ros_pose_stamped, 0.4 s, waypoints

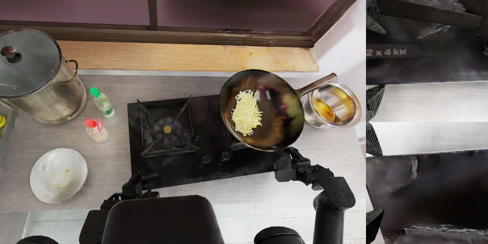R 299 -578 98, 40 -9 -91, 92 12 38, 83. L 223 59 104, 43 -37 -83, -90 -13 -41, 84. Camera 142 -9 1076, 33 -8 -94, -3 -100 8
right_pose: {position: {x: 0.2987, y: -0.5777, z: 0.0979}, orientation: {x: 0.657, y: 0.725, z: 0.103, w: 0.179}}
right_gripper: {position: 0.0828}
left_pose: {position: {x: 0.2231, y: 0.0594, z: 0.1038}, orientation: {x: -0.691, y: 0.660, z: -0.294, w: 0.015}}
left_gripper: {position: 0.0841}

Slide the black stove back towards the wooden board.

right_pose: {position: {x: 0.3291, y: -0.5664, z: 0.1159}, orientation: {x: 0.646, y: 0.725, z: 0.131, w: 0.199}}
right_gripper: {position: 0.0799}
left_pose: {position: {x: 0.2561, y: 0.0677, z: 0.1203}, orientation: {x: -0.684, y: 0.657, z: -0.316, w: 0.036}}
left_gripper: {position: 0.0799}
